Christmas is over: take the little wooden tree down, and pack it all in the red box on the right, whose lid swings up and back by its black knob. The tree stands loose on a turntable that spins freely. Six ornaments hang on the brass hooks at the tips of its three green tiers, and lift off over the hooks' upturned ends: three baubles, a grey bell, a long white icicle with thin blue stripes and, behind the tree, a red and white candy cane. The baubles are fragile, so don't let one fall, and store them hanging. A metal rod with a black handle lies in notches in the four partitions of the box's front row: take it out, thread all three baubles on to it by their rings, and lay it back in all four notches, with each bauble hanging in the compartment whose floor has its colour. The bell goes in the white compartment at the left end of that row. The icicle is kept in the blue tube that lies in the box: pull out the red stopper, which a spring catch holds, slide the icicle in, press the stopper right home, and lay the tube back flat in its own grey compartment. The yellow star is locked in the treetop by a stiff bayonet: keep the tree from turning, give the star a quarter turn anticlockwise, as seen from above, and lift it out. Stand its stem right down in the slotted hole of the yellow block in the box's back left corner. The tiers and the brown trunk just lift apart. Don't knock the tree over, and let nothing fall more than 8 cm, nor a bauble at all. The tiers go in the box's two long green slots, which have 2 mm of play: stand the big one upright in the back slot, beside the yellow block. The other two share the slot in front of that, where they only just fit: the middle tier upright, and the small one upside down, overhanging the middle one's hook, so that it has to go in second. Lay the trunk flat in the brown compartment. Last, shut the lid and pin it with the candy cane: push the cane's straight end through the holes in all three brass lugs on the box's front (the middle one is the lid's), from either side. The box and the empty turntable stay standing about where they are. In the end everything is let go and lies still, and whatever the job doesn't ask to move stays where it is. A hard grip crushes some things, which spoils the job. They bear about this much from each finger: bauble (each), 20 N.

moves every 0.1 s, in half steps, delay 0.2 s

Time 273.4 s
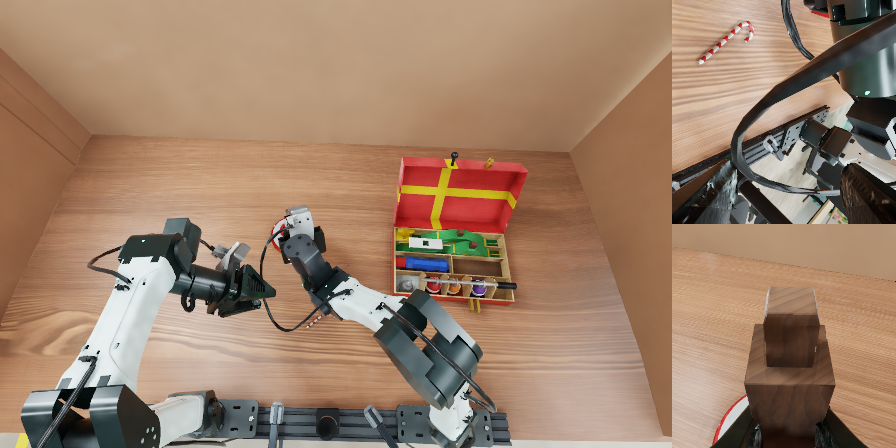C563 R474682346472540587596511526026 L461665295578562492562424520045

R642482464459558554490
R640486464459558554490
R634490467459558554490
R630492467459556554490
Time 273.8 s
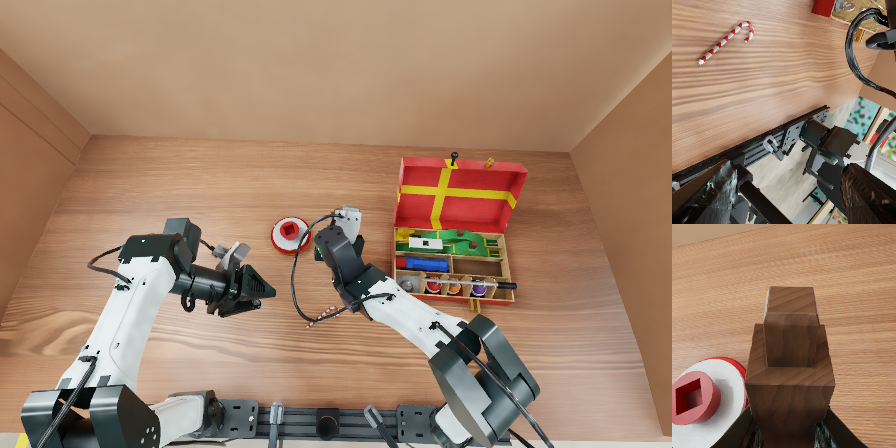C563 R499683342488559580595531491026 L461665295578562492562424520045

R626494467459554554490
R623490469461552554490
R615484474465552552490
R607476480467550552490
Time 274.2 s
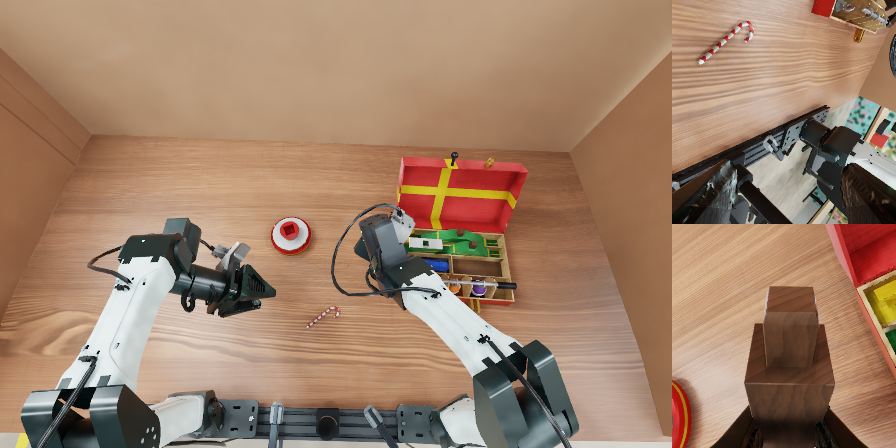C563 R525688335498579561578539451026 L461665295578562492562424520045

R607474482469548550490
R607476484469548548490
R605484484466546546490
R595496487462544546490
